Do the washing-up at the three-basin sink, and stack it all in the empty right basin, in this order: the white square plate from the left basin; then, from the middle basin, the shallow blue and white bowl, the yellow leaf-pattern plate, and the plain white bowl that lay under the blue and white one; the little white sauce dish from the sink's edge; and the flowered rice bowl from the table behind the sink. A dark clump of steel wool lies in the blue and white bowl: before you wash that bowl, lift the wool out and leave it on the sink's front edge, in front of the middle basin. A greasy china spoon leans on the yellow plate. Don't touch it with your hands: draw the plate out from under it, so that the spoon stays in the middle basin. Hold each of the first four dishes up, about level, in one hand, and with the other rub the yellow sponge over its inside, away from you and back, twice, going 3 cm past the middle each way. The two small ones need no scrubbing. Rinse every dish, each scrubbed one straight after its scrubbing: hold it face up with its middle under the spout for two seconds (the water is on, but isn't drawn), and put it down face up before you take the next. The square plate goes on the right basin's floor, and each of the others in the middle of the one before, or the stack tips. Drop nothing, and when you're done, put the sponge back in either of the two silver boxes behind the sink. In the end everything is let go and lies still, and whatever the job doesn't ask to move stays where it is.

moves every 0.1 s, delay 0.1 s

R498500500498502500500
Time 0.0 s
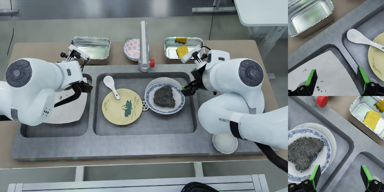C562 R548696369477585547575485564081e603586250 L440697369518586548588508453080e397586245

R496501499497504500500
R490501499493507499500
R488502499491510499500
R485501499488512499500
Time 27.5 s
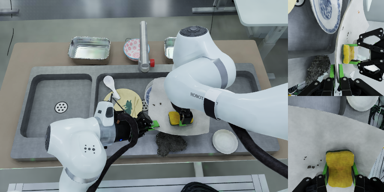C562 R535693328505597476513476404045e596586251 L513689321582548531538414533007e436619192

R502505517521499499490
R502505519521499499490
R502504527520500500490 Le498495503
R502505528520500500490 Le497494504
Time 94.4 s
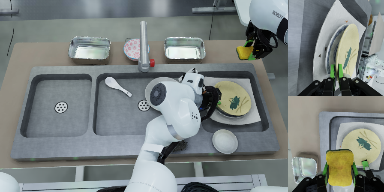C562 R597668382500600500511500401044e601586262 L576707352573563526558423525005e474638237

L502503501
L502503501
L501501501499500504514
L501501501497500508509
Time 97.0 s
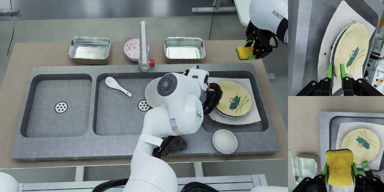C562 R597668382500600500511500401044e601586262 L573707351563574522568433529014e473636237

L477492485501497500500
L475490483501496499500
L472489481501495499500
L472488481501494500500
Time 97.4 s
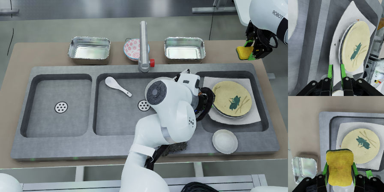C562 R597668382500600500511500401044e601586262 L564704345563573526566432532014e469630228

L473488481501494500500
L473488481501494500500
L470492488501495499500
L469494494501495499500
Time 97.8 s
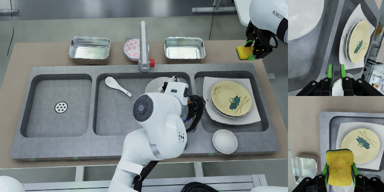C562 R597668382500600500511500401044e601586262 L553699338561572533563431536014e462625218

L469499502500495499500
L469501507501495499500
L468503510501495499500
L468504510501494499500
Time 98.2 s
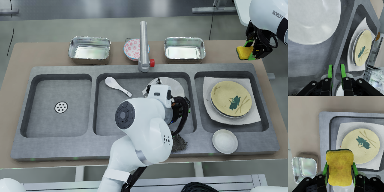C562 R597668382500600500511500401044e601586262 L540700339559571538559430540014e457621213

L469503509501495499500
L469502509501495499500
L468503510501495499500
L469503510501495499500
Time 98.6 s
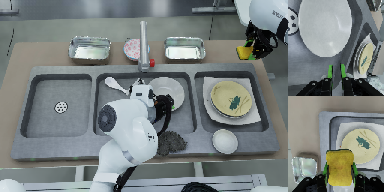C562 R597668382500600500511500401044e601586262 L526702343556570544555429544014e456620211

L473507508501495499500
L477509507501496499500
L485507505501497499500
L489507505501497500500
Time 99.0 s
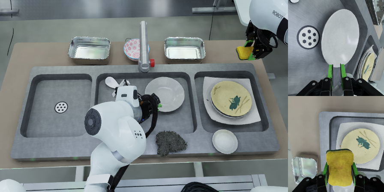C562 R597668382500600500511500401044e601586262 L515705346554569548551428547014e455620211

L491507504
L491507505501498500500
L493505504
L495504503501499499500
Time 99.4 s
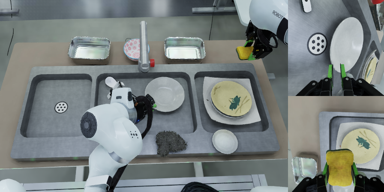C562 R597668382500600500511500401044e601586262 L511708347552569550550428548014e456622211

L497503502
L496503502500499500500
L496503503
L495503504500498500500
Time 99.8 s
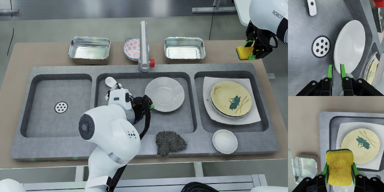C562 R597668382500600500511500401044e601586262 L509710348552569551549427548014e457623210

L497502502
hold
hold
L501498501
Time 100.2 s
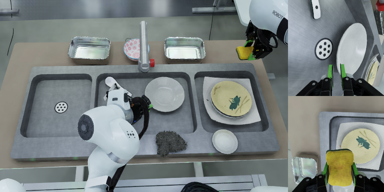C562 R597668382500600500511500401044e601586262 L508711348551569552548427549014e457623211

L501498501
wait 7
R497501497 L502503502
R493501494499500500490 L504506504
R485503487498500500490 L508511509
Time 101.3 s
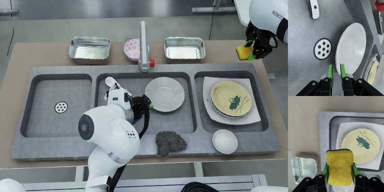C562 R597668381500600500511500401044e601586262 L508711349551569552548427549014e458624211

R479504482497500500490 L510514512
R476506478497500500490 L510514512
R475507477497500500490 L509511511
R475507477497500500490 L508507508
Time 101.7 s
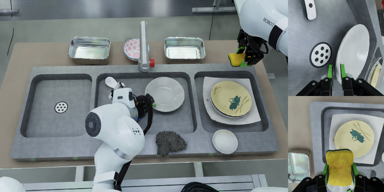C562 R588670374501600496512496401044e600586259 L512716353551569552548427549014e463628214

R475506477496500500490 L508504507
R475506477496500500490 L505502505500500500485
R476506478497500500490 L503501504500500500485
R475506477497500500490 L501501502500500500487
